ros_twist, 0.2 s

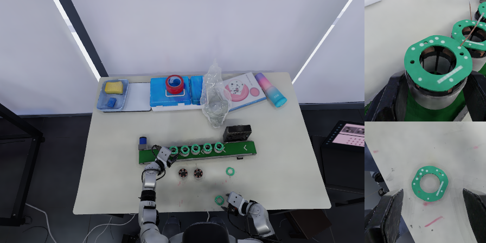R 183 -128 39, 34 63 -70, 88 -48 0, 53. L 411 110 70, 70 -57 -43, -63 -78 1, 44. Camera 51 51 1084, 46 1 -89, 0 -100 -2

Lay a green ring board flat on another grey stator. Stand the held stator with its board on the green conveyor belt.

right_twist: {linear: {x: 0.000, y: 0.003, z: 0.002}, angular: {x: 0.00, y: 0.00, z: 0.00}}
right_gripper: {position: 0.054}
left_twist: {linear: {x: -0.001, y: 0.000, z: -0.049}, angular: {x: 0.00, y: 0.01, z: 0.01}}
left_gripper: {position: 0.033}
